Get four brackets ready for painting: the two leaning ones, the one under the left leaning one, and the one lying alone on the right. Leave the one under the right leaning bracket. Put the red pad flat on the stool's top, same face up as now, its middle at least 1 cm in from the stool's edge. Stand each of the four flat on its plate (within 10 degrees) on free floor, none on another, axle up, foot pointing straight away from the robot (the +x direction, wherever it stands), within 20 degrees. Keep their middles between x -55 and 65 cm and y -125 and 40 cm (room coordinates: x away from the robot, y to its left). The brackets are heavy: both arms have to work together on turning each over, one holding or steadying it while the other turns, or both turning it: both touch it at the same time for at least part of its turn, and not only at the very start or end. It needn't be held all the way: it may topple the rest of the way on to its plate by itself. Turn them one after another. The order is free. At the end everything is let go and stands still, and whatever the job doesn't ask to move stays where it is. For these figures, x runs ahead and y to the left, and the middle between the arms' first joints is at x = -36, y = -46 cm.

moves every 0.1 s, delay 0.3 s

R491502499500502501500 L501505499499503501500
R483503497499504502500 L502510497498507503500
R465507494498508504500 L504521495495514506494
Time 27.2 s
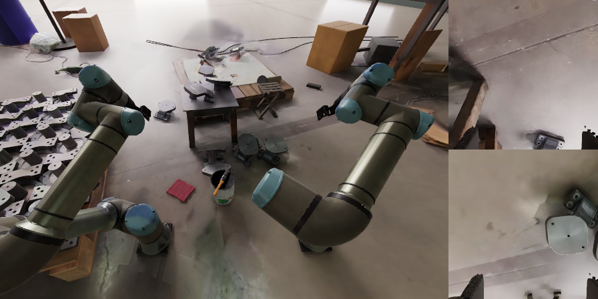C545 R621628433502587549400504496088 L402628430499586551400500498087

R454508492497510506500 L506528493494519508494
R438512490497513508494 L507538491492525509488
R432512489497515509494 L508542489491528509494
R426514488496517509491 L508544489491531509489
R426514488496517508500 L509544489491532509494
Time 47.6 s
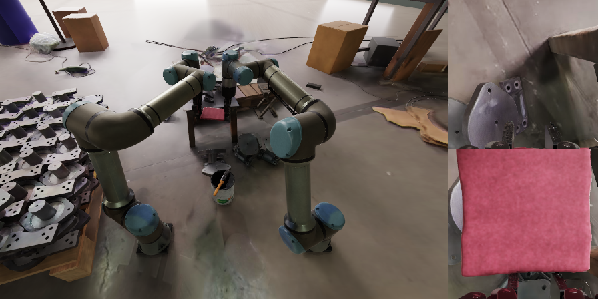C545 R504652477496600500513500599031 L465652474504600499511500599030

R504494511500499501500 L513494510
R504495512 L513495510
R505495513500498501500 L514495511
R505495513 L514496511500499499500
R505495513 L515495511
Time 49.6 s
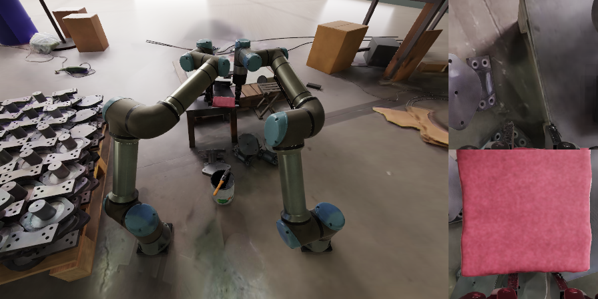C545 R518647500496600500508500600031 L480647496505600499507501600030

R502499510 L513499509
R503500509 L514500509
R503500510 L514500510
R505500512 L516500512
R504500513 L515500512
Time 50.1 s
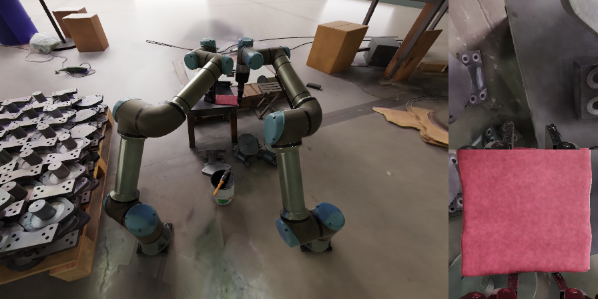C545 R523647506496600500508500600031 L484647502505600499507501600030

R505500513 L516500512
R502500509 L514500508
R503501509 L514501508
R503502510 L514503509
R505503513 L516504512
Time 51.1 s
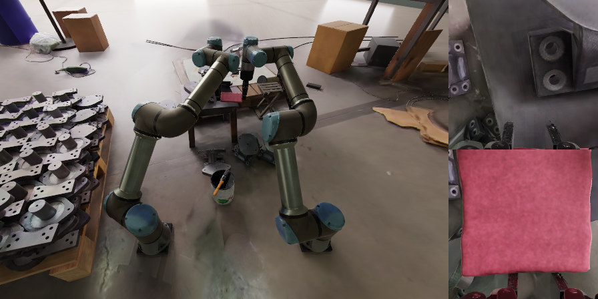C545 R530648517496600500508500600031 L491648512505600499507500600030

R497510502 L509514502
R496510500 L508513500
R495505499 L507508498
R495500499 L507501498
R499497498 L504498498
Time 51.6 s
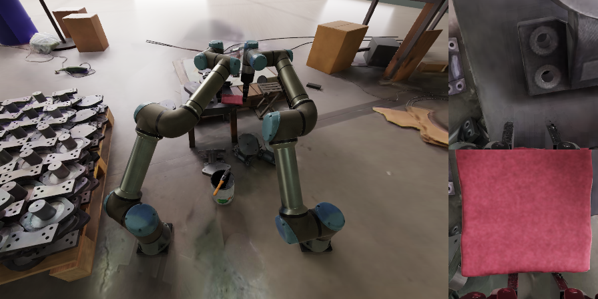C545 R531654519496600499508501600031 L492654515504600499507501600030

R502498498 L502498498
R506494496 L500495497
R508489496 L498490497
R508477492 L497478493
R505467490 L497467491
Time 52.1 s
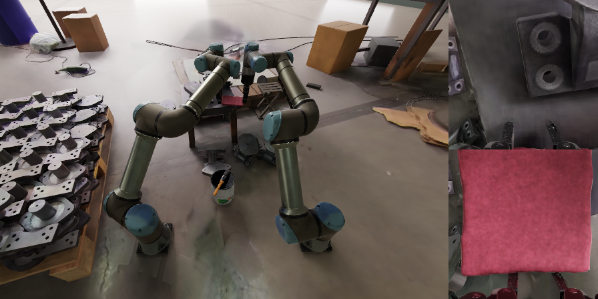C545 R532655519495600499508501600031 L493655515505600499507501600030

R502473492 L499473493
R500488497 L501488497
L503501500
R498498500 L503500500
L502499500
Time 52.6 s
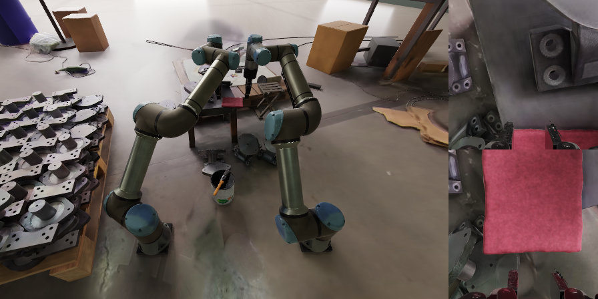C545 R534646516495600500508501600031 L492646512505600499507500600030

hold
hold
hold
R497497492501498503500 L499500491503498502500
R495494485502496506500 L497501483507497504500
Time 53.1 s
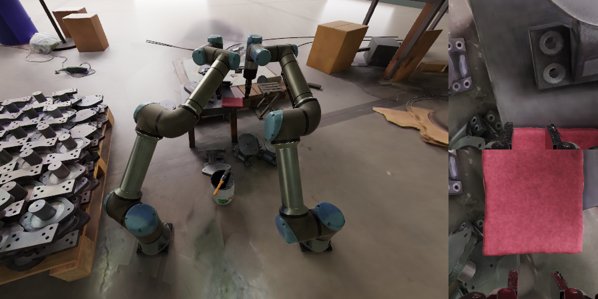C545 R534646516495600500508501600031 L492646512505600499507501600030

R490488469505492513500 L493501465513494507500
R487483460507490518500 L490499455518493509500
R482487445510488523505 L487504439522491511508
R480490440512487526505 L486506433525491512508
R479503435515486527508 L485515430524491511511
R479510436516486527500 L486519431522492509500
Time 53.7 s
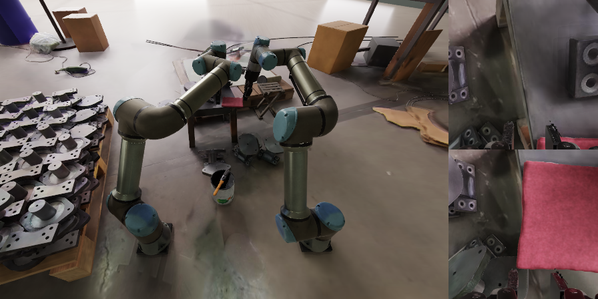C545 R529643504477597504498495600031 L490648499495599516500484599030

R480527439516488525505 L486529435518493507505
R481536442515490523500 L487533436516495506500
R484549450514492520500 L488541441513496504500
R486554455514493517500 L489545443511497503500
R488559461513494515500 L489549446508497502500
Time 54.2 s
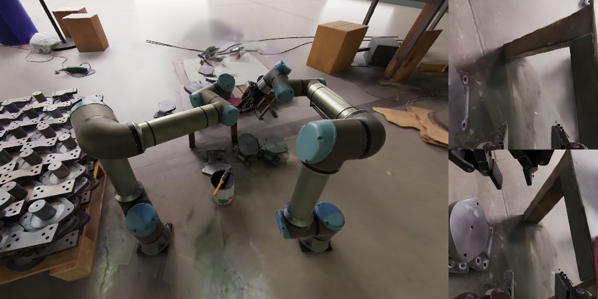C545 R520648476438577516485469594040 L484656468477586546493451587042

R488561461512495515500 L489550447508498503500
R488562463512495515505 L488549463506498502500
R488563463512496514505 L487549479505499502500
R480554474509497511505 L488537499
R473547483506498508500 L490527507
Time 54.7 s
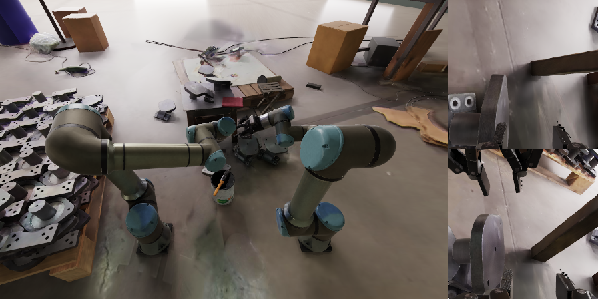C545 R514671458420556522487448585041 L479676445470577556492439579043

R471530496503499504500 L495511509
R476520500 L497505504
R487506503
R495503501
hold
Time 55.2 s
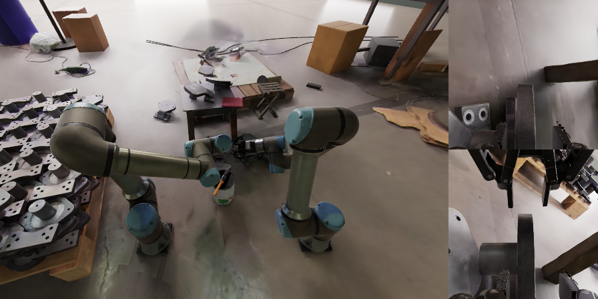C545 R503694448411539524493436576046 L474691442469574559493436576043

hold
R495502500
R489505500499499500500
R482509502499499500495 L497507505500499500500
R479510503499499500495 L494514510499498500500
R479510504500499500493 L492521514
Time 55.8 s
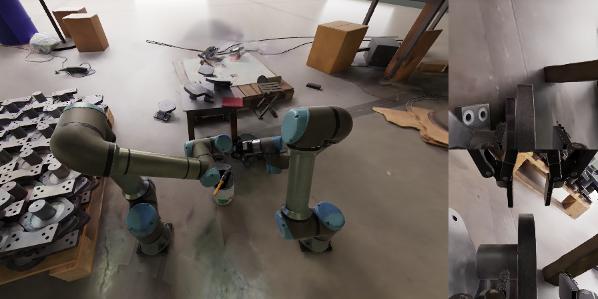C545 R500696448411539524493436576046 L474691442468574559493436576043

R481508504 L492521514
R484507505 L492520514500500500493
R485507504 L492518513500500500493
R491505503 L495511508500500500494
R496502501 L498505503
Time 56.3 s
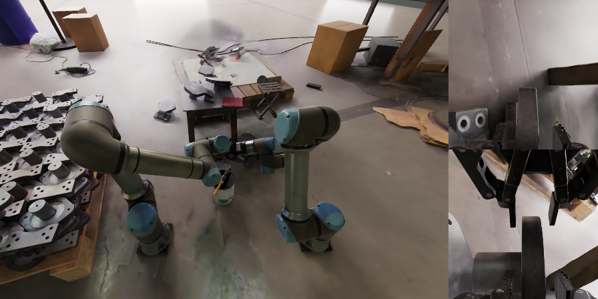C545 R492700450411539522492436577039 L472697446468574558491436577043

hold
hold
R499501502500500500490 L500502501500500500491
R499502504500500500490 L500503503500500500491
R499502505498500500491 L499502505498500500491
R499501506497500500500 L499500506497500500500
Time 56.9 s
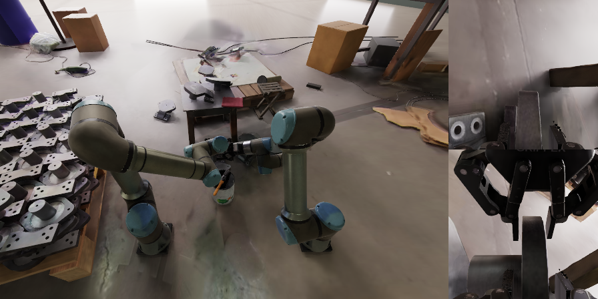C545 R489701451411539522492436577039 L470701450468574558491436577036

R499498508494500500500 L500497509494500499500
R499495511493500499500 L499495511493500499500
R499493513490500499500 L499494514490500498500
R499493515489500499500 L499494515489500499500
R499493512490500499500 L499494513490500499500
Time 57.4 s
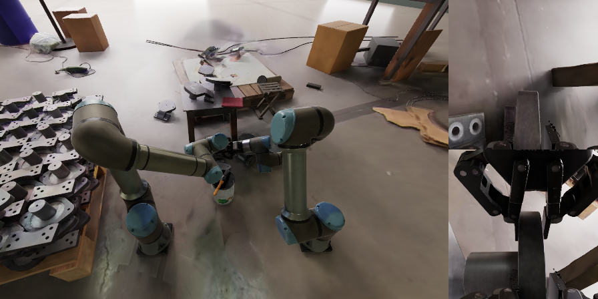C545 R488702453411540520491440580029 L470702452468577554491440580028

R500494508493500499500 L499494508493500499500
R500494504495500499482 L500494504495500499482
R500493504495500500482 L500494504495500499482
R499491506495500500483 L500492506494500499482
R499488508494500500490 L500490508494500499488
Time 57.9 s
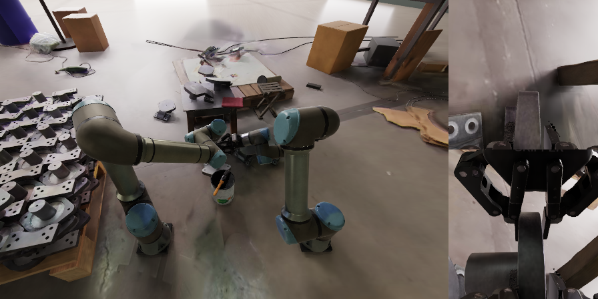C545 R488700458412545514490453588028 L469700457469585543490453588028

R499486510495500500490 L500489510494500499488
R499486510495500500490 L500489511495500499488
R500500500500500500490 L500500500500500500490
R500500500 L500500500
R500499501 L499495496
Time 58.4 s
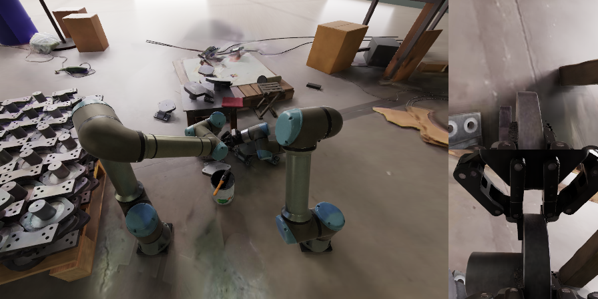C545 R488698460412547510490462592022 L469698459470588537490459591022

R501499500 L500495497
R501499499 L501496499
R500499499 L502501499
R495499501 L501495496
R494498502 L502496498
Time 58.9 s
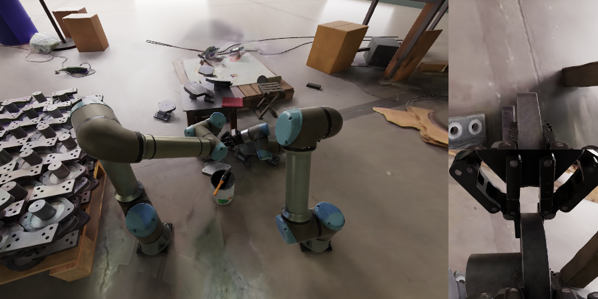C545 R487698460412547509490462592022 L469698457470588536490459591021

R496498501 L503496499
R498498502 L504495501
R497498502 L505495502
R499499498 L506489500
R500499498 L506489500
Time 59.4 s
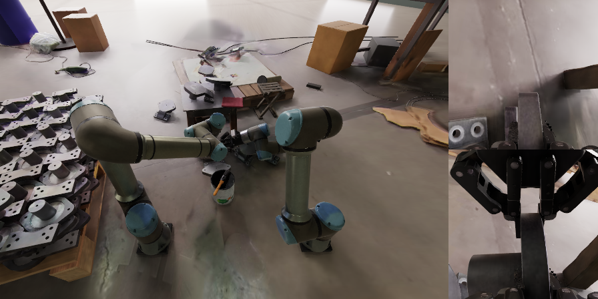C545 R487698459412547510490462592022 L468698457469588536490459591021

R501499498 L507490502
R501499499 L507489503
R501499500 L507488502
R501498501 L507488503
R500499499500500500514 L504492503502500498514
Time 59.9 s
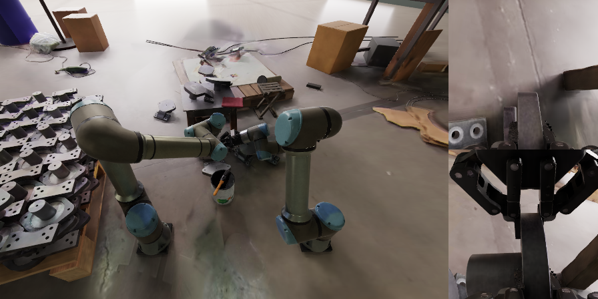C545 R486698459412547510490462592022 L468698457468588536490460591021

R500500500500500500509 L500500500500500500507
R500500500500500500509 L500500500500500500507
L497506497
hold
hold
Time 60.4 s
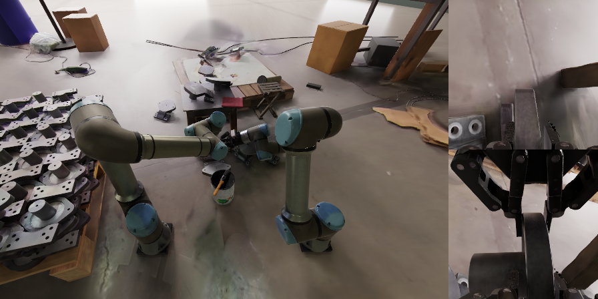C545 R487698459412547510490462592031 L468697457469588536490460591029

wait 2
R499499504498498500500 L499499505498499499500
R499498508496497500500 L499498509495497497500
R498497515492497500500 L498497515491498497500
R498498518489499499500 L498498517488499498500
R498498517489500499500 L498498517489500499500
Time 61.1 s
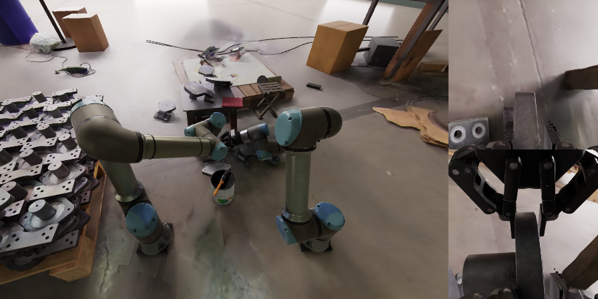C545 R486698459412547508489463592030 L468698457469589534489462592028

R499499514491500499500 L499499514490500499500
R500499507495500500500 L499500507495500499500
R500499504 L500500503
hold
hold
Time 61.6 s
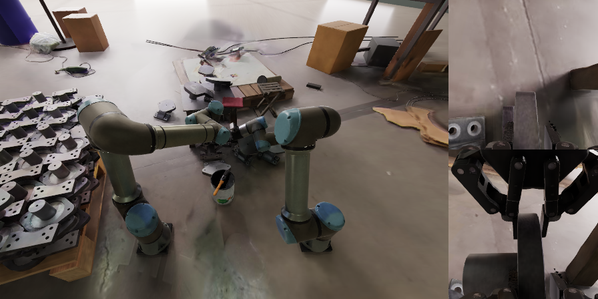C545 R485697466413549500487477596030 L467697464471594519487476596028

hold
hold
hold
R500500500500500500495
R500500500500500500495
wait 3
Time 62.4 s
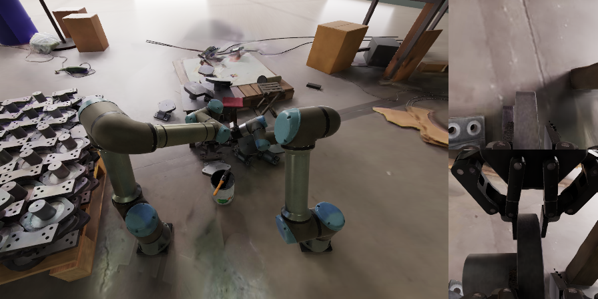C545 R485697466413548499487478597028 L467697464471594518487477596028

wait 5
R500500500500500500485 L500500500500500500481
R500500500500500500485 L500500500500500500481
R500500500500500500486 L500500500500500500481
R500500500500500500490 L500500499500500500488
R500500500500500500490 L500500499500500500488
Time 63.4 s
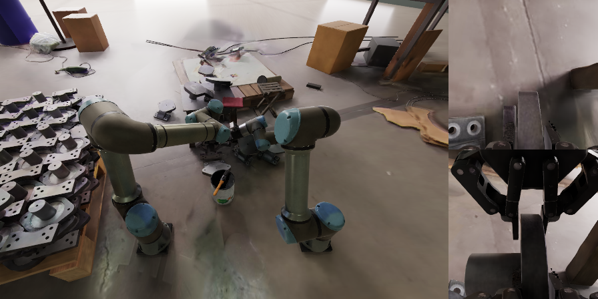C545 R485697466413548499487478597023 L467697464471594518487477596025

R500500500500500500490 L500501499500500500488
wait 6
L500500499
R500499500 L500499499
R500498500
R500497500 L500498499
R500496500 L500497500
R500495501 L500497500
R500493501 L500495501
R500491501 L500493501
R500489501 L500491501
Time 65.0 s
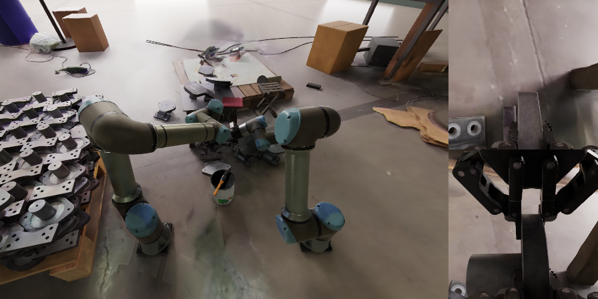C545 R485697466413549499487479597022 L467697464471594518487477596021

R500487502 L500489502
R500487502 L500489502
R500486502 L500488502
R500490501 L500492502
R500492502 L500494502
